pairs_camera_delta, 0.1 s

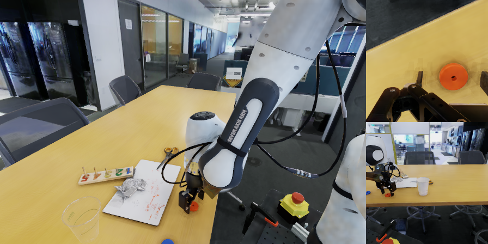R 40 291 636, -3 90 43, -66 30 -68, 77. Camera 547, 3 -90 -42

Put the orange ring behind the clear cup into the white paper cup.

position x=-2 y=+0 z=-2 rotation rx=+0.0 ry=+0.4 rz=+0.1 grip=-41
